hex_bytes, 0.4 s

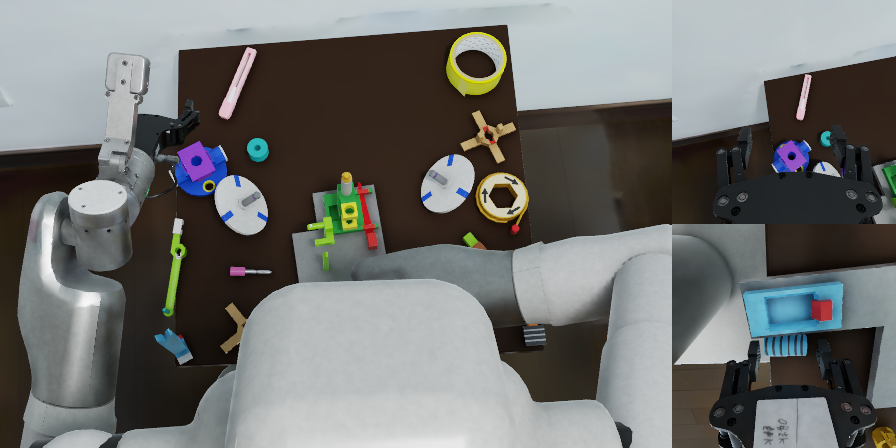R 22 1268 184, -13 99 -1, -5 0 100, 51. L -228 987 447, 6 59 81, 100 2 -9, 70. Camera 1291, 0 96 28, 100 0 0

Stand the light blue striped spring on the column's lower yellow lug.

80B7F183C7EC80480AAEA800800800800800800000
